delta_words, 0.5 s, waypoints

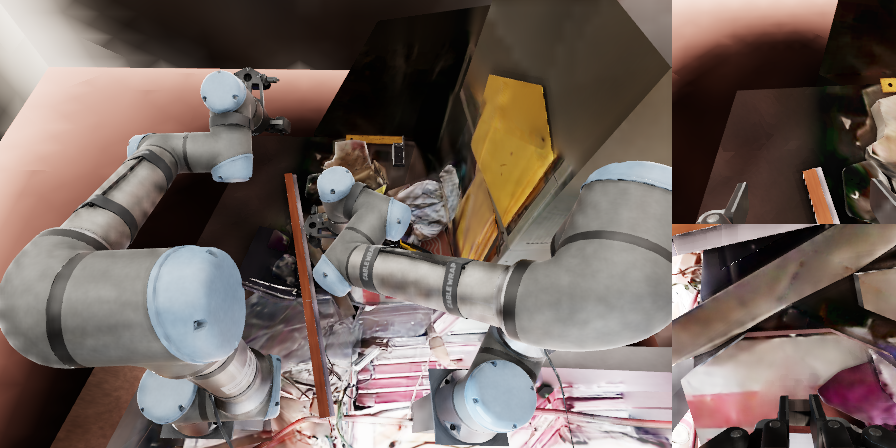R 49 895 433, 17 98 -5, 0 5 100, 17. L -187 709 706, 6 85 52, 100 -3 -7, 87. Camera 960, 0 86 51, 100 0 0

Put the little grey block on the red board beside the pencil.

R right 244 down 16 away 6 tipaway 2 cw 8 close 17 L open 1
